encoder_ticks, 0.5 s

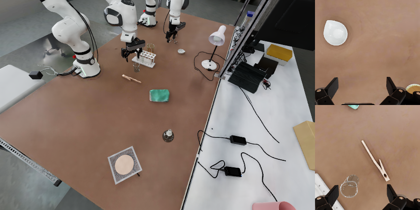R joints 7 -23 14 -160 8 137 46, 337 -401 160, 0 0 -100, -52 -86 0, 89. L joints -26 28 -22 -106 14 131 -41, 449 83 120, 0 0 -100, -23 -97 0, 89. Camera 828 -1091 760, -20 55 -81, 90 44 7
2131,1790,2208,225,2145,3612,2568,89,1754,2367,1799,836,2206,3540,1582,89

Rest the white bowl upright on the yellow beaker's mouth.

2123,1772,2193,228,2140,3590,2549,89,1789,2432,1830,876,2222,3569,1640,89
